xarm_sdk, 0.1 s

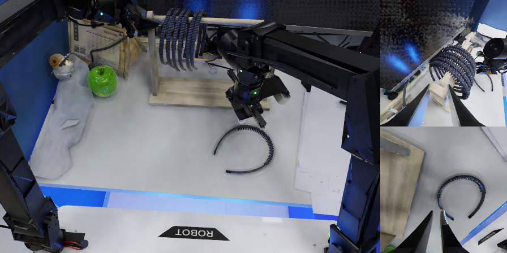R 312 -100 66, 0 0 -100, -91 -41 0, 14. L 460 125 223, 38 -77 -50, -86 -50 12, 33. Camera -114 -7 704, 52 4 -85, 6 -100 -1
right.set_servo_cartesian([312.0, -99.8, 65.5, -179.8, 0.0, -65.7])
right.set_gripper_position(137)
left.set_servo_cartesian([460.3, 124.8, 223.0, 166.6, -58.8, -48.2])
left.set_gripper_position(323)

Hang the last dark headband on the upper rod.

right.set_servo_cartesian([312.7, -99.2, 58.7, -179.9, 0.0, -65.6])
right.set_gripper_position(134)
left.set_servo_cartesian([460.5, 124.9, 223.1, 166.4, -58.8, -47.9])
left.set_gripper_position(237)
